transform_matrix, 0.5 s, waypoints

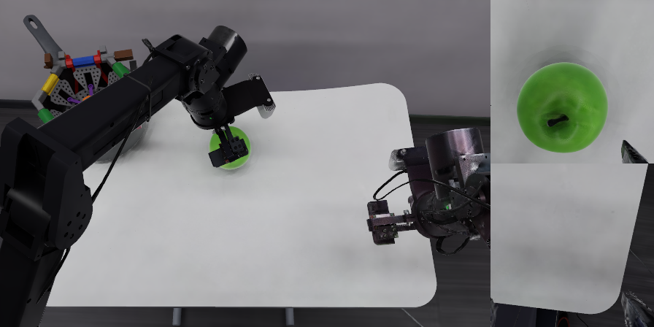R 241 -274 151, 21 5 -98, 13 -99 -2, 87. L 423 15 95, 8 -19 -98, -93 -36 0, 86. Camera 19 -13 841, 42 -2 -91, 0 -100 2
right matrix: 0.970 0.125 0.207 0.241 0.118 -0.992 0.047 -0.274 0.211 -0.021 -0.977 0.151; gripper: 0.087
left matrix: 0.355 -0.931 0.079 0.423 -0.912 -0.364 -0.189 0.015 0.204 -0.005 -0.979 0.095; gripper: 0.086

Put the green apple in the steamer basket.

right matrix: 0.972 0.126 0.199 0.239 0.120 -0.992 0.042 -0.274 0.203 -0.017 -0.979 0.152; gripper: 0.088
left matrix: 0.352 -0.933 0.071 0.424 -0.913 -0.359 -0.195 0.001 0.207 0.004 -0.978 0.042; gripper: 0.088
